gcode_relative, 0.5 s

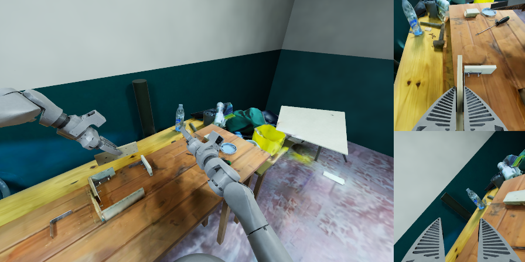R 528 57 158, 92 36 -15, 14 -66 -74, 83. L 457 381 111, 31 -45 -84, -82 -57 0, 13. Base. Camera -105 27 597, 83 -1 -55, -1 -100 1

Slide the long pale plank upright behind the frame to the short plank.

T1 G91 G1 X0.0 Y0.0 Z0.0 A0.0 B0.0 C0.0 S83.6
T2 G91 G1 X1.2 Y0.5 Z-14.9 A0.0 B-0.3 C-0.3 S5.6
